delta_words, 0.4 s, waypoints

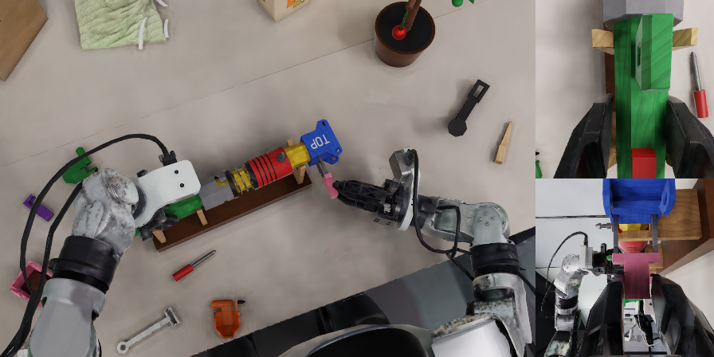R 106 854 244, -96 -2 27, -2 100 -1, 18. L -143 855 215, 30 94 14, 40 1 -92, 30. Camera 940, 0 96 30, 100 0 0

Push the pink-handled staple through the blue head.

R left 1 away 5 tipleft 1 close 6 L right 2 near 2 tipnear 1 cw 1 close 30
